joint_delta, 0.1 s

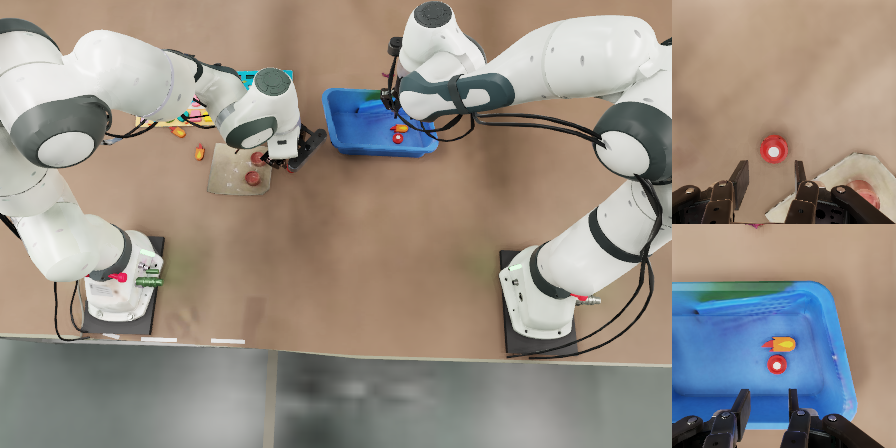R joints 42 5 0 -134 -1 141 43, 381 -175 141, 1 0 -100, -1 -100 0, 36. L joints -55 15 -1 -138 1 153 72, 285 121 56, 0 1 -100, -79 61 1, 42. Camera -255 -27 1190, 30 1 -95, 4 -100 0

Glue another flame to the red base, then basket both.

R500500500500500500500501 L514484490495490483523499
